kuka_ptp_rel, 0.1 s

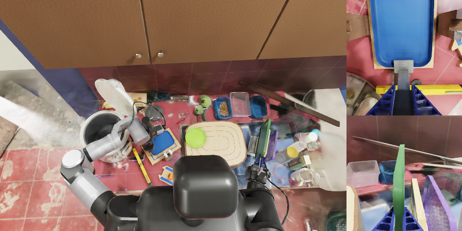R joints 29 -18 5 -87 -41 -40 -105, 272 -437 116, 93 -37 -2, -37 -93 1, 12. L joints -57 60 -56 -109 71 81 89, 354 174 161, 6 -11 -99, -87 -49 0, 22. Camera 8 49 1307, 41 -2 -91, -5 -100 -1

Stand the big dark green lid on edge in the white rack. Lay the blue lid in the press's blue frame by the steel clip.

R: GRIP(0.0)
L: PTP_REL {A1 0.37, A2 -0.35, A3 -0.34, A4 0.47, A5 -0.62, A6 -0.51, A7 0.15}
L: GRIP(0.0)
